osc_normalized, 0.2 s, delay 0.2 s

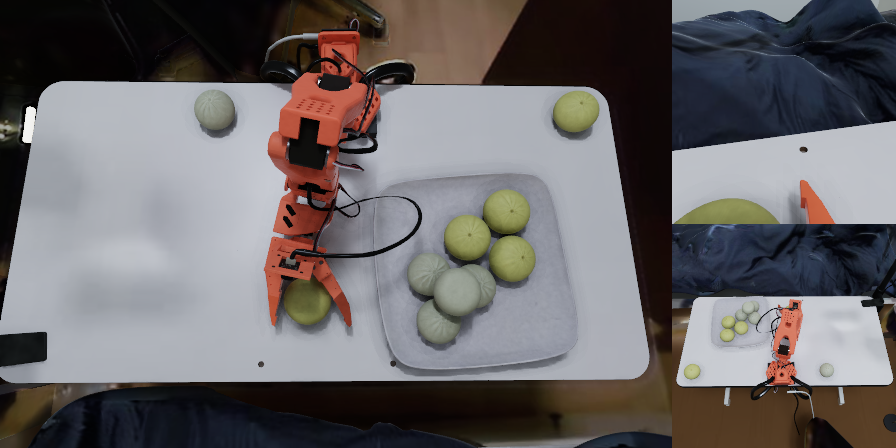R 263 -60 29, 96 -24 -17, -24 -97 0, 74. Camera 269 -19 531, -23 3 -97, 2 100 2

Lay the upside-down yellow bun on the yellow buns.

[0.009, 0.028, 0.060, 0.001, 0.005, -0.001, -0.30]
